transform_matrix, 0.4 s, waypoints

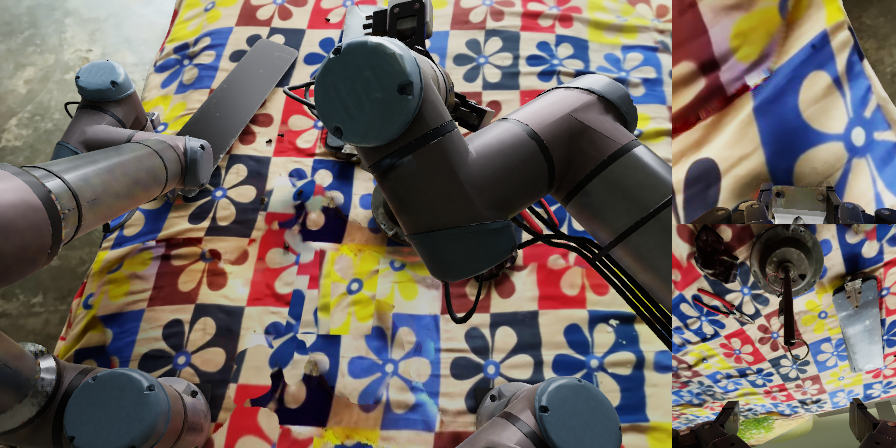R 372 -106 417, 63 -38 -68, 50 86 -2, 87. L 447 383 33, -3 1 -100, 44 90 0, 42. Camera -49 33 873, 45 -2 -89, 1 -100 2
right matrix: -0.597 0.502 0.626 0.372 0.333 0.865 -0.376 -0.106 -0.730 -0.016 -0.683 0.417; gripper: 0.087
left matrix: -0.900 0.436 -0.031 0.447 0.436 0.900 0.011 0.383 0.033 -0.003 -0.999 0.033; gripper: 0.042

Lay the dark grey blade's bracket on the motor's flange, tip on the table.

right matrix: -0.596 0.502 0.627 0.372 0.332 0.865 -0.376 -0.106 -0.731 -0.016 -0.683 0.417
left matrix: -0.896 0.434 -0.094 0.449 0.432 0.901 0.041 0.382 0.102 -0.003 -0.995 0.071; gripper: 0.002
